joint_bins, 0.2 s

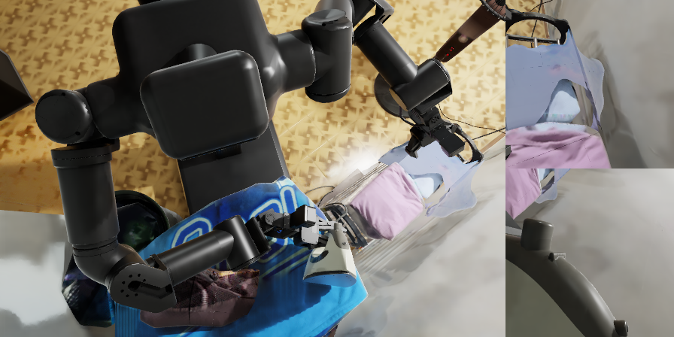R joints 111 -168 -61 -98 -56 -8 -34, 346 232 96, 43 87 -23, 90 -37 25, 25. L joints 51 27 46 -120 25 54 -4, 171 638 -11, 43 44 -79, 26 -90 -36, 106. Camera 270 11 938, -20 6 -98, 27 96 0

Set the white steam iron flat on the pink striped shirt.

128 128 127 128 129 127 127 0 128 128 128 128 128 128 128 254
